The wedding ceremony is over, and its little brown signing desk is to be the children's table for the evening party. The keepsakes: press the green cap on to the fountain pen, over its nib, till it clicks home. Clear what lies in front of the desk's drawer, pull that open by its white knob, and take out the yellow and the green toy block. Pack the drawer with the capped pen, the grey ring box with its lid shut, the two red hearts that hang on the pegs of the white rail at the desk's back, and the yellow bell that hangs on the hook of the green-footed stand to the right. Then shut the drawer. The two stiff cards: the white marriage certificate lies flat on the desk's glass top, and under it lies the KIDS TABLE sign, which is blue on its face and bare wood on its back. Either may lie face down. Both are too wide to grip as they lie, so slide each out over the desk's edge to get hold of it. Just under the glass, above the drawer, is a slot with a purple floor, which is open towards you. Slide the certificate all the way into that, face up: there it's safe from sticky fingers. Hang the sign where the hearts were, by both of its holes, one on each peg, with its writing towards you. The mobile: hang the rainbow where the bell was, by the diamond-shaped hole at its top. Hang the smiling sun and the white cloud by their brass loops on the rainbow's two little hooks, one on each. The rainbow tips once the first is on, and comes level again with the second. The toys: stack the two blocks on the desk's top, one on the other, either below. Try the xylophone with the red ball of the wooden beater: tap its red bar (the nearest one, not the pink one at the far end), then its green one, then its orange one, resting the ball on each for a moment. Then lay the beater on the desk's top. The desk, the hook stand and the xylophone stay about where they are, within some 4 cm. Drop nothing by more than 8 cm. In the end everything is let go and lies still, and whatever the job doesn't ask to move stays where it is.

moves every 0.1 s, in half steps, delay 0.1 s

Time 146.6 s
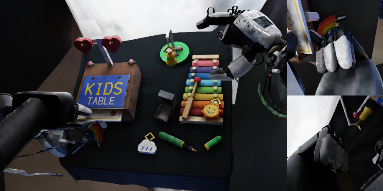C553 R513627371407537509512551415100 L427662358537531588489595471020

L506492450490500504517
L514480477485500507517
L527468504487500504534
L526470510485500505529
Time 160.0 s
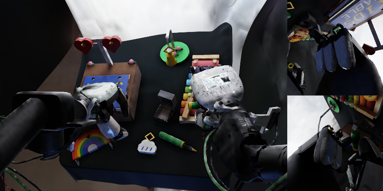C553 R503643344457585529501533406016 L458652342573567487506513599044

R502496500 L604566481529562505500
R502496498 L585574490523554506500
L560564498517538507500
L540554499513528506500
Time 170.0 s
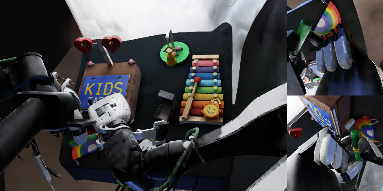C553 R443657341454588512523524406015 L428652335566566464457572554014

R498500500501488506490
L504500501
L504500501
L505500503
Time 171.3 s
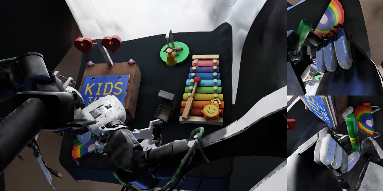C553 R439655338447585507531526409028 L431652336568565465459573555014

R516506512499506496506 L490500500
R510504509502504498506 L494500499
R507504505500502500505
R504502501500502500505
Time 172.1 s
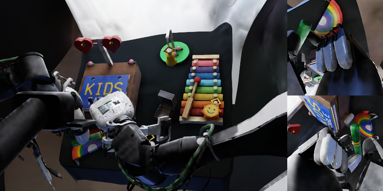C553 R444653339448585505532525409032 L429652335566565464459572555014

R539522514493448497515 L414466555
R547526513492450487514 L403460587502492498491
R534514509493458481519 L403460611504488497491
R519508505494462475516 L406460617504488497491
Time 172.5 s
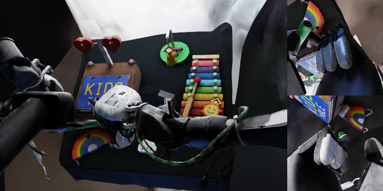C553 R447654338449584481561521424040 L414646345564566460461573556014

R492498501492468479519 L418464607502490498491
R491500506498482488516 L456478564502490498491
R490502500499494496512 L492492524499492496491
R493502497500498500508 L508498501
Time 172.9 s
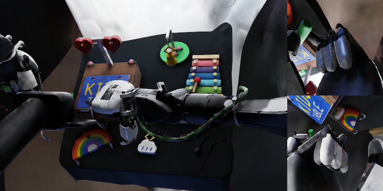C553 R448654340462588472575511435054 L399640361566566465457572555014

R497502496500500500506 L504498501
R498502498500500500506
R499502496498500498505
R500502498498500500505
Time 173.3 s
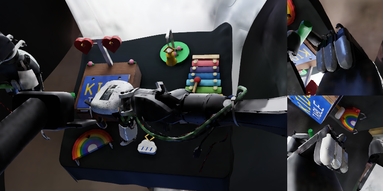C553 R448654340462588472575511435056 L400640361567565465458573555014

R498500500500500500505
R498500500500500500505
R500500500500500500505
R500500500500500500505
hold
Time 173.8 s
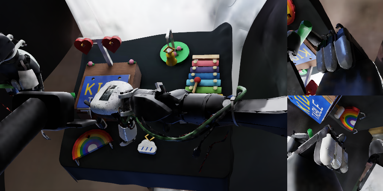C553 R448654339462588471575511435057 L400640361567565465458573555014

R493500497499492496505 L485494519
R493500497499492496505 L485494519
R495500497 L492498513
hold
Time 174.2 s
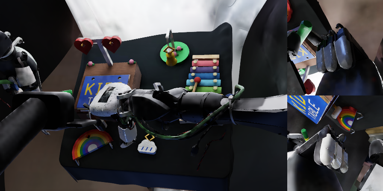C553 R447655338465588469577509437057 L398639363567565465458572554014

hold
hold
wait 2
R477498473498478488508 L490496512500502502491
R456496444496456476508 L480490524
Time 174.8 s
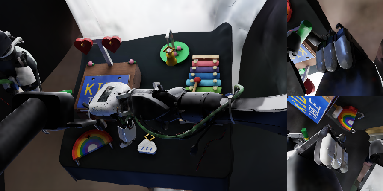C553 R447655338467589468579507439058 L398639363567565464458573554013

R458498466502466477507 L479490530
R467500495501486484506 L482490525
R477504520509498480507 L490494516
R479506534512504476507 L497498507
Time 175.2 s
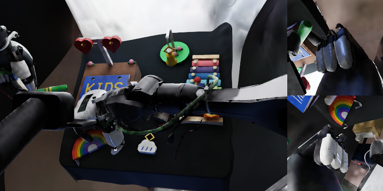C553 R441654334484591462587495451061 L394638368566566464458572555013

R471508533517508471509
R461508523517512469509
R452516516527516465511
R445520513533522464510
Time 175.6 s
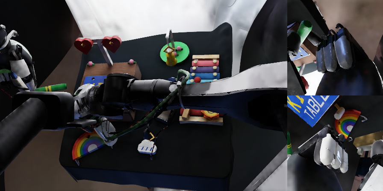C553 R438656341499596473578483440065 L394638368566566464458572555013

R436530507542530463511
R429538498547538464509
R433542487543534468507
R434540483537528476506
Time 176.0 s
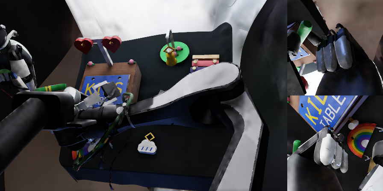C553 R430661348520598500554489416071 L394638368566566464458572555013

R448532482528520485506
R461524484520516489505
R475514484509508494505
R486506490502502500505
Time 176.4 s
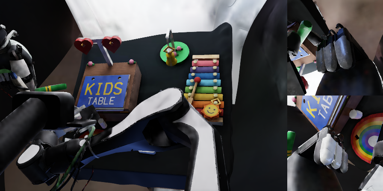C553 R422666347531594514541500409072 L394638368566566464458572555013

R495502495500500500505
R500500500502500500505
R502500500500500500505
hold
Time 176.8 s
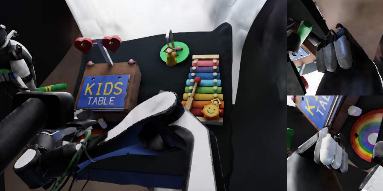C553 R422667346531594514540500408073 L394638368566566464458572555013

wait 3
R502506502
R507510503
R511512504
R511514504
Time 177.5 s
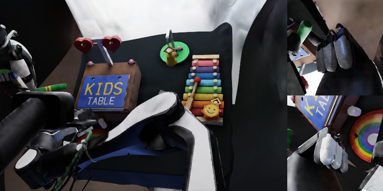C553 R422667346531594514540500408073 L394638368566566464458572555013

R511514504
R511514502
R507514503
R504516501
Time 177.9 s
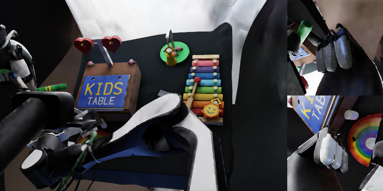C553 R424670347531594514540500408073 L394638368566566464458572555013

R500516500
R500516500
R500516500
R500516500
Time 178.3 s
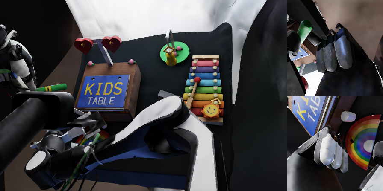C553 R424672347532594514540500408073 L394638368566566464458572555013

R500518498
R498516498
R498516498
R500500500
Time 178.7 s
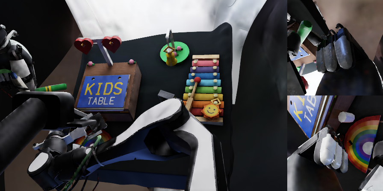C553 R425674347532594515539501408073 L394638368566566464458572555013

R500500500500500500500
hold
hold
R500504498500500500490
R500504500500500500490
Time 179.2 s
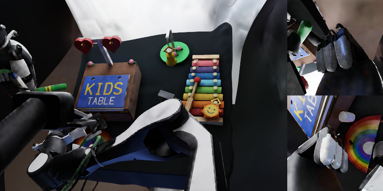C553 R424674347532594515540501408074 L394638368566566464458572555013

R500504500500500500460
R500504500500500500460
R500504500500500500460
R500504500500500500460
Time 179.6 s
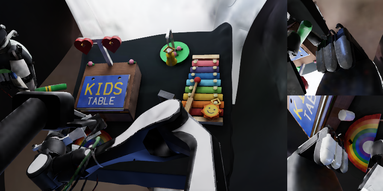C553 R424674347532594515540501408065 L394638368566566464458572555013

R500502500500500500460
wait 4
R497480482
R492458465
R524446451494498503490
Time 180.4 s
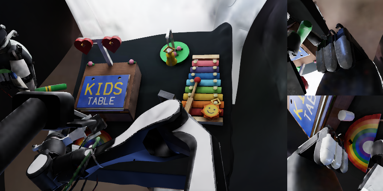C553 R425674345533593514539500408065 L394638368566566464458572555013

R554440444491494506490
R597450474495498505490
R633464508
R650478526508506499490
